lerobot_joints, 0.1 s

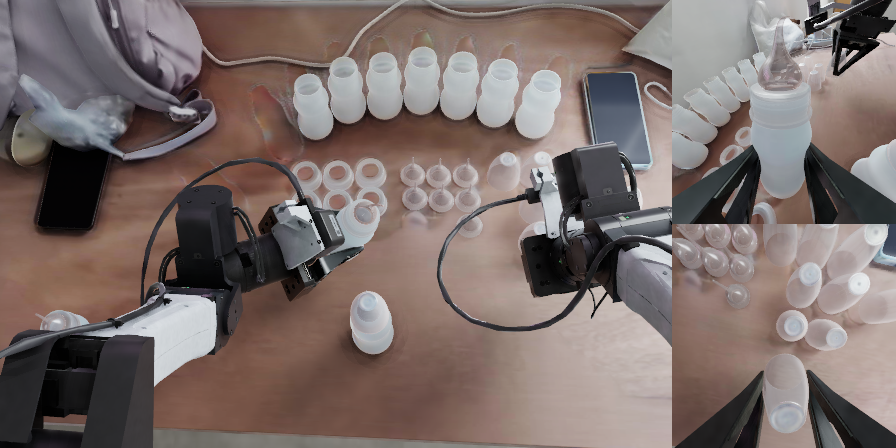R joints 13 87 51 -36 -2 -1, 305 -156 67, 29 10 -95, 24 -97 -3, 43. L joints -1 89 27 26 51 43, 324 93 100, 49 -79 -38, -87 -45 -20, 45. Camera 3 9 839, 41 12 -91, 7 -99 -10
{"right_j1.pos": 12.6, "right_j2.pos": 87.3, "right_j3.pos": 50.6, "right_j4.pos": -35.6, "right_j5.pos": -2.0, "right_j6.pos": -1.0, "right_grip.pos": 43, "left_j1.pos": -1.0, "left_j2.pos": 89.0, "left_j3.pos": 26.7, "left_j4.pos": 25.6, "left_j5.pos": 51.4, "left_j6.pos": 42.5, "left_grip.pos": 46}

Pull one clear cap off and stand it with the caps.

{"right_j1.pos": 11.3, "right_j2.pos": 92.6, "right_j3.pos": 46.9, "right_j4.pos": -29.4, "right_j5.pos": -0.1, "right_j6.pos": 0.1, "right_grip.pos": 0, "left_j1.pos": -1.0, "left_j2.pos": 89.0, "left_j3.pos": 26.7, "left_j4.pos": 25.6, "left_j5.pos": 51.4, "left_j6.pos": 42.5, "left_grip.pos": 0}
